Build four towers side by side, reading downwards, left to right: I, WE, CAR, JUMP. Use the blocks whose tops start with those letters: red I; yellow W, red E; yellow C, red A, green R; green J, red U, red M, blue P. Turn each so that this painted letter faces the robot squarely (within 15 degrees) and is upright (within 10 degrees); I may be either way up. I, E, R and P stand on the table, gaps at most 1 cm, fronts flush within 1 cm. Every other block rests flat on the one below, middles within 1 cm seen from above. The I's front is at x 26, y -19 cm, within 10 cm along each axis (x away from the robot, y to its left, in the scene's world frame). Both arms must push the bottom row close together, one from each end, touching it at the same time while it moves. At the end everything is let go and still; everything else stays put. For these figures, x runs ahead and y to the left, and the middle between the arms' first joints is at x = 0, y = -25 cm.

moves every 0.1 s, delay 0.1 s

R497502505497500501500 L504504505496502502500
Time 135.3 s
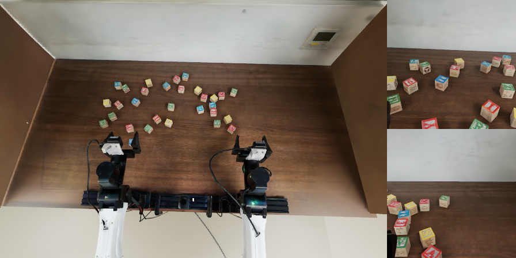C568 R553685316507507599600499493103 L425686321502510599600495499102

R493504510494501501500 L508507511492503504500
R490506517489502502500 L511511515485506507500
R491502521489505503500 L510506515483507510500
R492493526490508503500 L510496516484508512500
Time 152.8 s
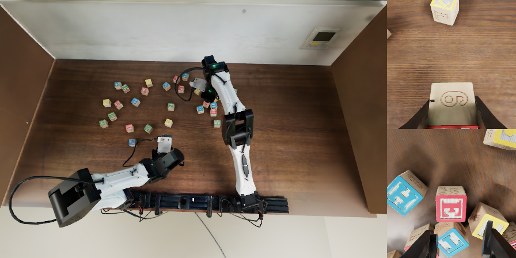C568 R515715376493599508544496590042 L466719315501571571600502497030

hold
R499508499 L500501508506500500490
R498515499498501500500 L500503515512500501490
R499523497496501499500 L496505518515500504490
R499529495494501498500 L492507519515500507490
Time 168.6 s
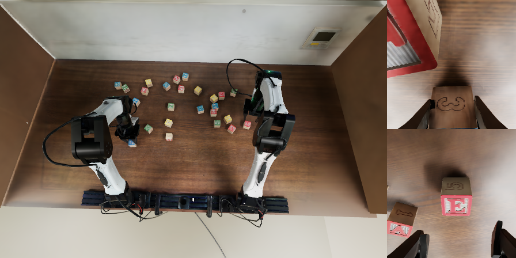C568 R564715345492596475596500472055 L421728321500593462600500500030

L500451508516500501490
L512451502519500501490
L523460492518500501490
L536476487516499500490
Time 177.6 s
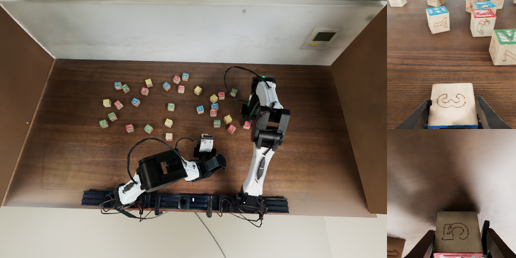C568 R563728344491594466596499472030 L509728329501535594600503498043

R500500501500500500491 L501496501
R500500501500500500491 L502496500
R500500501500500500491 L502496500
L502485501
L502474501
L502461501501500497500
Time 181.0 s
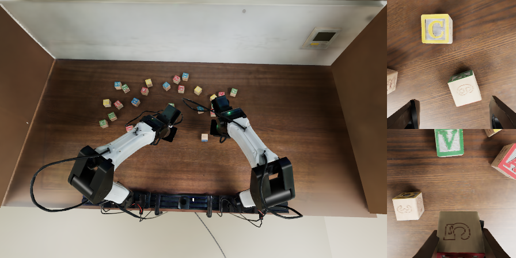C568 R525708327499598520599504488030 L464713330497596528592514464056

R469501481514502498490 L486488517492507501500
R481499486511503498490 L492488516497506500500
R484501488512505498490 L493488516497507500500
R479502489514504498490 L490488515494508501500
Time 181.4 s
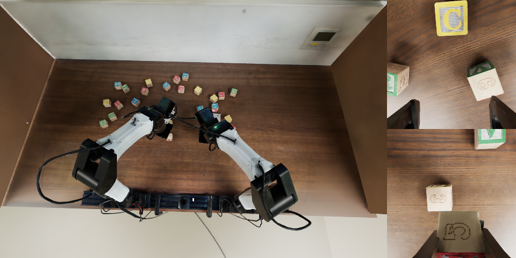C568 R513709323500595531600503491030 L458714332494599516590512459056

R472503485515503498490 L484490518493507502500
R484501489512504499490 L490490517497507501500
R486502491513505499490 L490490517497507501500
R481505492515504499490 L488491516495507501500
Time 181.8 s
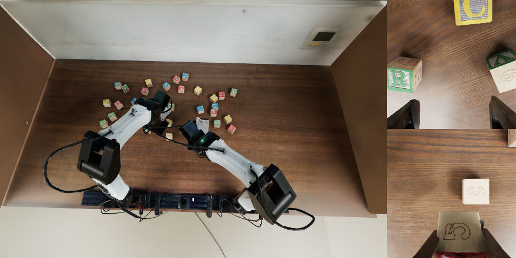C568 R502710320500590543600503494030 L453715333491600503588510453056

R473507489516502498490 L483493518493507502500
R487508492511504497490 L488493517496506501500
R491512494511505496490 L489493517496507501500
R489511496513504497490 L489493516496507502500
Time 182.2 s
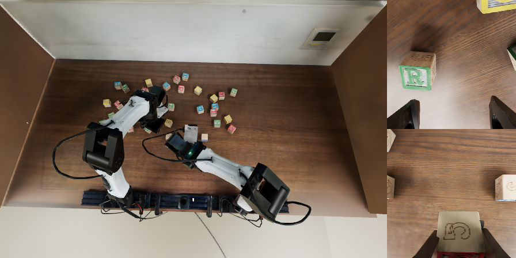C568 R491712317499584555600503497030 L447716335487599490586506449056

R487512495513503497490 L487495517496507502500
R493511496511503497490 L487495516497506502500
R500507499509504497490 L491493515499505502500
R503507500508504498490 L492494515501505502500
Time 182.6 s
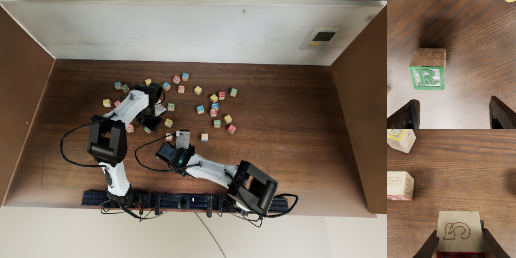C568 R484715315500578563600501499030 L443717336485597480583502445056

R502507500508503498490 L493494515501504502500
R502507500507502498490 L492495514501504502500
R504508499506502498490 L492495514502503502500
R504508500506502498490 L493495513502503502500
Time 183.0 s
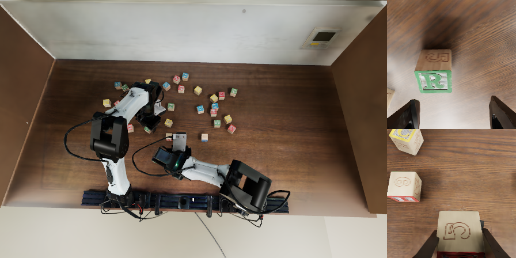C568 R481716315500574568600501499030 L442719337484596477582500443056

R504508499505502498490 L492494513502503503500
R504508499505502497490 L492495514502503503500
R506506500504502498490 L493494513503503503500
R507503501504502499490 L494492513504502503500
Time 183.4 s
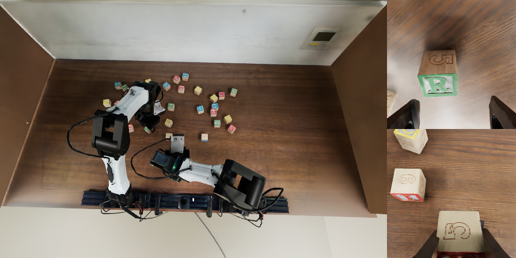C568 R479719315501572570600499500030 L441720337483595474581498442056

R508501501503502500490 L495490513505502502500
R509502500502502499490 L496491513505502502500
R509502500502502499490 L496491512505502502500
R509502500502502499490 L496491512505502502500
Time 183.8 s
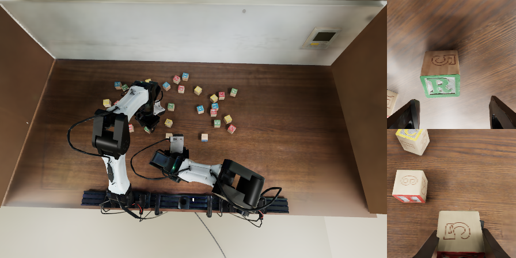C568 R479718315501571571600499499030 L440720338483595474581499441056

R507501500 L496493509504501502500
R504499500 L497495506503501502500
R502498500 L498496503
R500498500 L500497502
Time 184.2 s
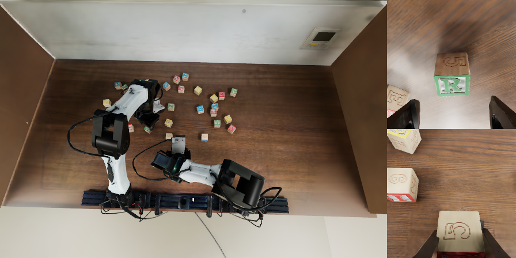C568 R481719315503570571600498498030 L439719340481595477580502440056

R500498500 L501497501
R499498500 L501497501
R499498500 L501497500
R499498500 L501498500
R499498500 L501498500
R499498500 L501498500
R499498500 L501498500
R499498500 L501498500
L501498500
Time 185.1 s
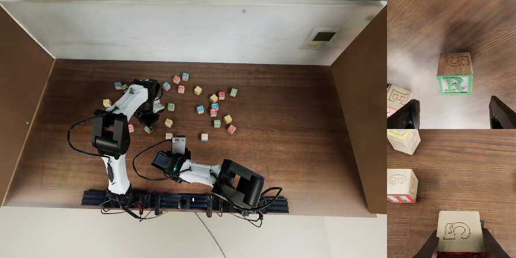C568 R481719315503570572600499497030 L439719340480595477580502440056

L501498500
L501498500
hold
hold
